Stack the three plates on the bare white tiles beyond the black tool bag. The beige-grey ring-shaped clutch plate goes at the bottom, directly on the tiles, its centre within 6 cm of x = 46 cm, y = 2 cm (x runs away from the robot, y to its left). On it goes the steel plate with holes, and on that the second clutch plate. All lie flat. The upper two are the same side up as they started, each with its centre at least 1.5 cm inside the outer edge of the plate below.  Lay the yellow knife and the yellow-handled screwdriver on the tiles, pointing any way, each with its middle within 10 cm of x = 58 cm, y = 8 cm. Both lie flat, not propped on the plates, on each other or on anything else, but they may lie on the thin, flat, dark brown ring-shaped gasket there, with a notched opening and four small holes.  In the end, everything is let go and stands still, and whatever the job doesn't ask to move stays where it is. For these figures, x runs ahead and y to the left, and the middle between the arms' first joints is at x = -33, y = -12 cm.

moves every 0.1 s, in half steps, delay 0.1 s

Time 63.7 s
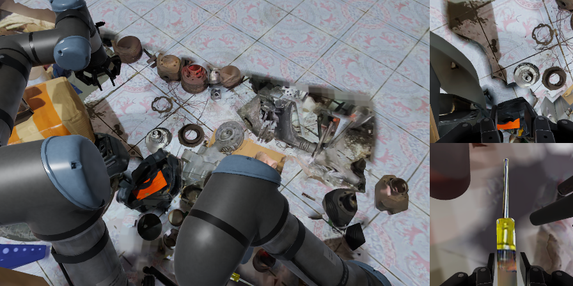C562 R512812285524591467464477409035 L416711414501600499590500543038

hold
R502500500500498500465
R502500500500498500465
R500500500500498500465
hold
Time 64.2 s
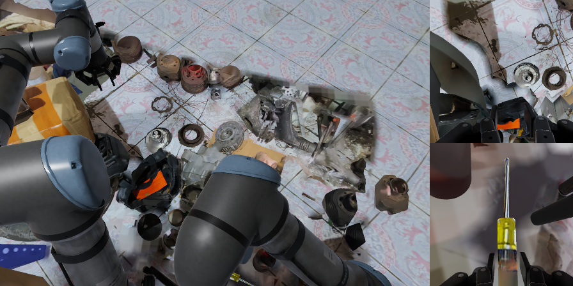C562 R512812286524592468465477409030 L416711414501600499590500543038

R500498498500500500475
R500498498500500500476
R500500498500500500476
R500500500500500500476
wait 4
R500488500
R500476500
R500464500
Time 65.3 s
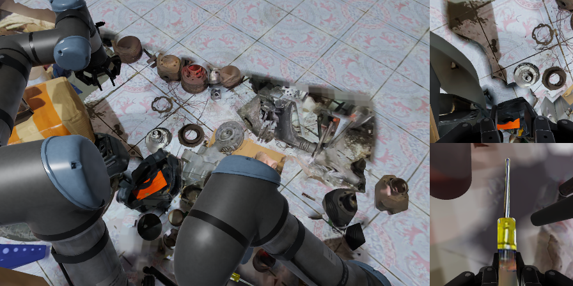C562 R512812286524592468465477409024 L416711414501600499590500543038

R502456500
R502452500
R502450500
R502462498
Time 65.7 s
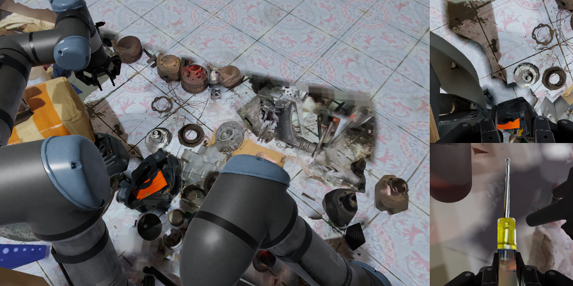C562 R512807286524592468465477409024 L416711414501600499590500543038

R502474498
R502486498
R502492498
hold
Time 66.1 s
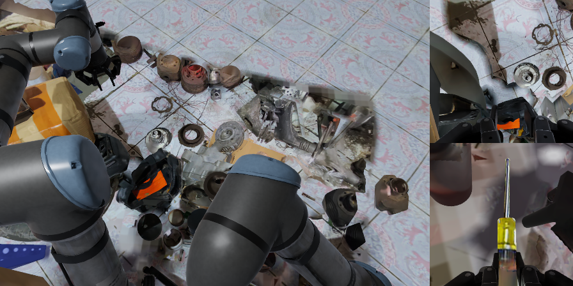C562 R512803286524592468465477409024 L416711414501600499590500543038

hold
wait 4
R496498504
R491484509
R482464520500498500490
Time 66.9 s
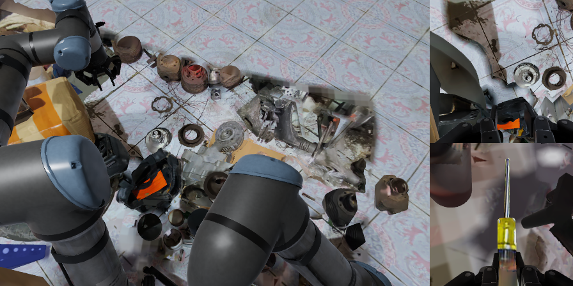C562 R512803285524591468465477409024 L416711414501600499590500543038

R471436534502494500490
R464406545502492500490
R461374555502490500490
R460342561502488500490
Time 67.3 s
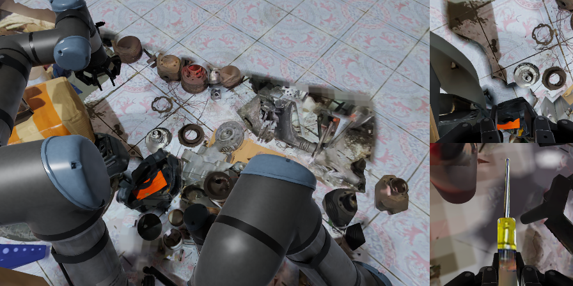C562 R509796289525592468467477408024 L416711414501600499590500543038

R466312565500486502490
R476286564500486502490
R491264559500484502490
R507248551500484500490
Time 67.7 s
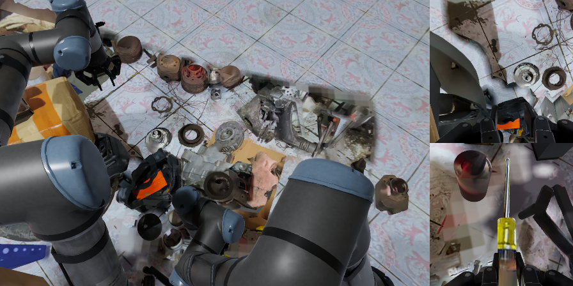C562 R505776296526592470472477407024 L416711414501600499590500543038

R513302535500488500490
R528298527500488500490
R543294518500488500490
R557282509500488500490
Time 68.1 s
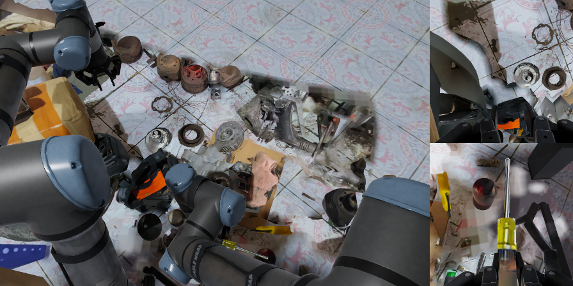C562 R506749301528592471477477405024 L416711414501600499590500543038

R568278500500488500490
R577290493500488500490
R575314487500490500490
R570348486500490500490
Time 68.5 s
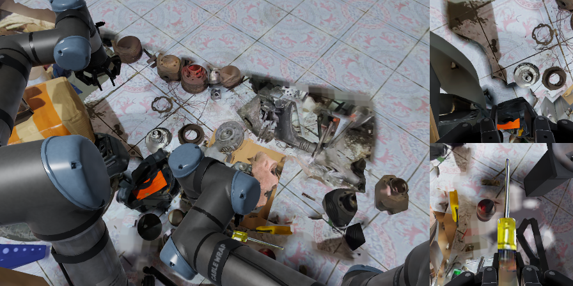C562 R513724301529591472482477404024 L416711414501600499590500543038

R553388489500494500490
R537428491
R522458496
R512478499
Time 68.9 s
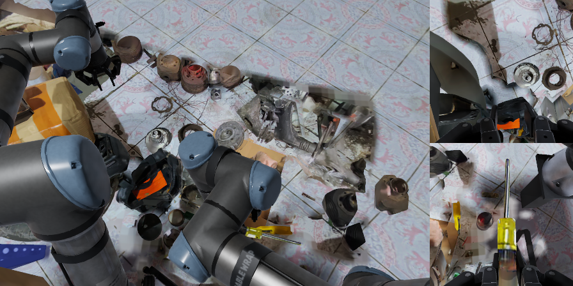C562 R520708299530591473485477404024 L416711414501600499590500543038

R506488501
R502494502
R502496502
hold
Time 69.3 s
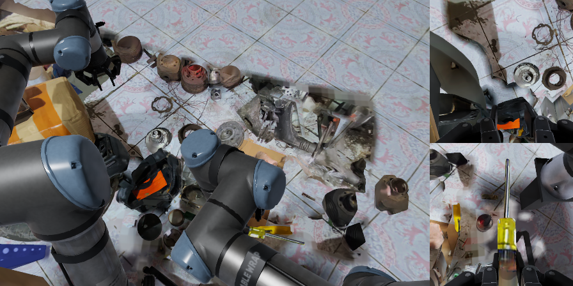C562 R521707299530591473485477404024 L416711414501600499590500543038

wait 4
R496502502
R491502507500496502490
R482504518500492504490
R471504532499486506490
R460506545499480510490
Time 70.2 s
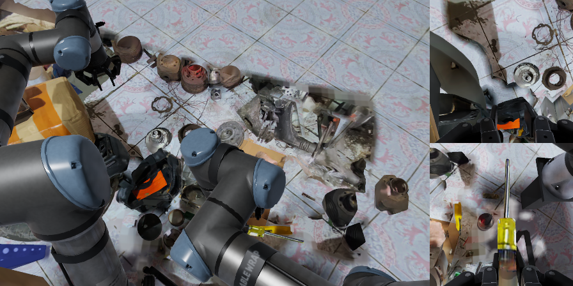C562 R520706300530592474487477404024 L416711414501600499590500543038

R446508559499476512490
R435512574499470516490
R426516590498464518490
R416520605498458520490
